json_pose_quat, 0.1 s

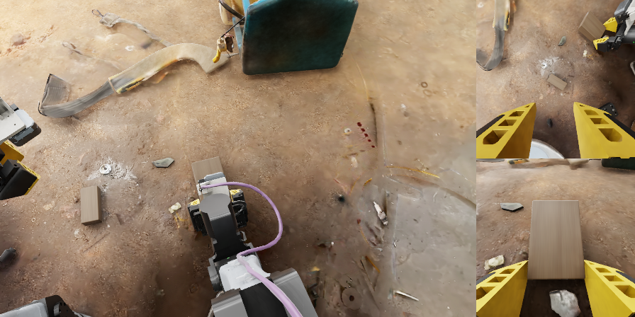R 335 10 23, 69 39 -61, 51 -86 2, 69. L 234 302 245, 35 -21 -91, -49 -87 1, 48. Camera 101 -106 744, 43 12 -89, 26 -97 0
{"right": {"position": [0.335, 0.010, 0.023], "rotation": [0.106, -0.864, -0.240, -0.430], "gripper": 0.069}, "left": {"position": [0.234, 0.302, 0.245], "rotation": [0.059, 0.945, -0.249, 0.203], "gripper": 0.048}}

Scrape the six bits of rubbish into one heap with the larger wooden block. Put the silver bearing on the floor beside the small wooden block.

{"right": {"position": [0.291, -0.018, 0.010], "rotation": [0.088, -0.879, -0.245, -0.401], "gripper": 0.028}}
